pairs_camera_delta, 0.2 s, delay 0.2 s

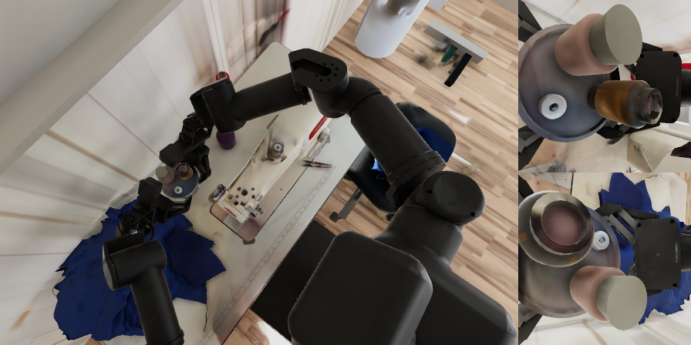R -225 6 872, -32 69 65, -85 -51 12, 95. L -253 54 863, 34 -45 82, 88 46 -12, 94. Camera 951, 0 -26 -97

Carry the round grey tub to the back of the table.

R: position x=+2 y=-13 z=+20 rotation rx=-0.1 ry=+0.3 rz=-0.1 grip=-10 | L: position x=+4 y=-17 z=+19 rotation rx=+0.0 ry=+0.3 rz=+0.4 grip=-6
